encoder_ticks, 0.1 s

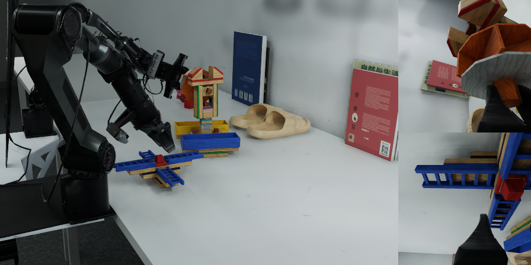R joints 44 63 -28 -31 47 -115, 201 -222 93, 50 -4 -86, 3 100 -3, 48. L joints -10 108 -61 74 -59 23, 404 37 175, 38 -91 -19, -40 2 -92, 24. Camera -200 -1169 451, 44 84 -30, 89 -46 1
2546,2759,1731,1698,2579,740,48,1930,3280,1353,2888,1380,2308,24

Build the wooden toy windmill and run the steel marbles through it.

2529,2763,1746,1713,2538,726,48,1930,3280,1353,2888,1380,2308,0
